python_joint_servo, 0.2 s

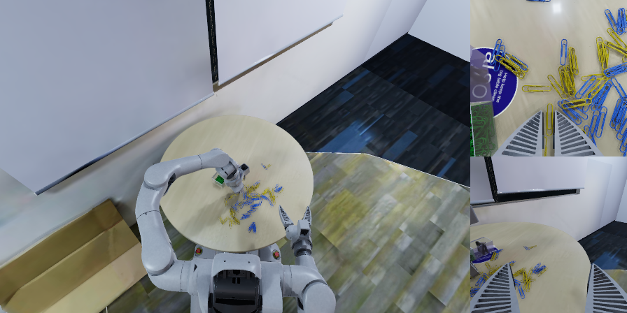R joints -142 5 8 -166 4 -23 8, 363 -256 165, 94 1 -34, 0 -100 -1, 119. L joints -20 27 103 -88 -123 59 33, 514 1 21, 16 -16 -97, -70 -71 0, 15. Camera -142 0 1317, 56 2 -83, 4 -100 0
right.servo_j([-2.481, 0.088, 0.139, -2.900, 0.076, -0.409, 0.134])
right.gripper.move(0.119)
left.servo_j([-0.344, 0.470, 1.797, -1.543, -2.147, 1.027, 0.578])
left.gripper.move(0.015)

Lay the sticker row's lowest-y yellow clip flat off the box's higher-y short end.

left.servo_j([-0.339, 0.465, 1.798, -1.536, -2.141, 1.027, 0.571])
